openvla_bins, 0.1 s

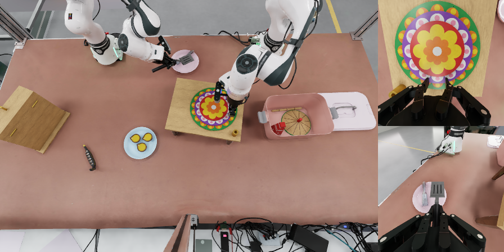R -93 -373 1108, 54 -6 84, 47 85 -25, 20. L 208 -81 939, 6 34 94, 18 -93 33, 50. Camera 1046, -2 -34 -94

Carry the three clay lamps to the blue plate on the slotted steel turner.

136 120 131 128 130 123 0 128 128 128 128 128 128 143
